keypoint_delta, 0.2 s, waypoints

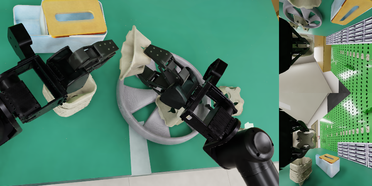R 229 625 403, -82 -1 57, -1 100 0, 62. L 150 623 407, 76 0 64, 0 -100 -1, 14. Camera 887, 30 85 43, 94 -33 0

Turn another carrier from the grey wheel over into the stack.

R500500500500515500500485500 L513501501501504500501495499
